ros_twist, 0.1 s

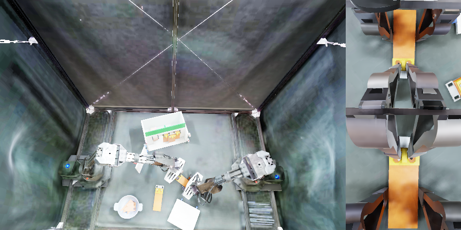R -61 -93 15, 21 26 -94, 82 -57 3, 43. L -25 -43 30, -12 -19 -97, -83 56 -1, 5. Camera -238 6 1242, 46 0 -89, 2 -100 2

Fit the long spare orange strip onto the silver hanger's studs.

right_twist: {linear: {x: 0.000, y: 0.000, z: 0.000}, angular: {x: 0.00, y: 0.00, z: 0.00}}
right_gripper: {position: 0.026}
left_twist: {linear: {x: 0.000, y: 0.000, z: 0.000}, angular: {x: 0.00, y: 0.00, z: 0.00}}
left_gripper: {position: 0.045}
